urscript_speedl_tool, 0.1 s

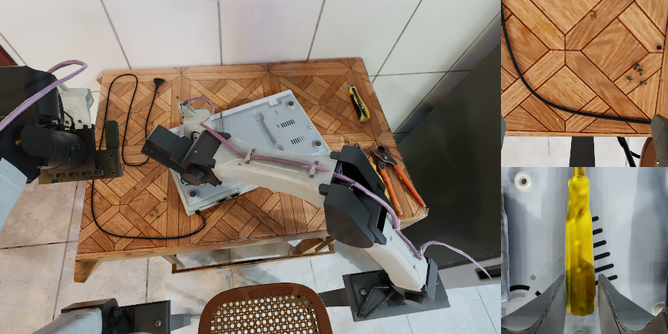R -89 633 325, -8 76 64, 99 0 12, 18. L -277 507 243, -6 89 46, 99 0 12, 86. Camera 694, 5 89 46, 100 -5 0

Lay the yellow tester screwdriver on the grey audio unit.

speedl(in_tool([0.005, -0.004, -0.006, 0.01, 0.03, 0.02]), a=5) # right
rq_move(149) # right
speedl(in_tool([0.000, 0.000, 0.000, 0.00, 0.00, 0.00]), a=5) # left
rq_move(0) # left
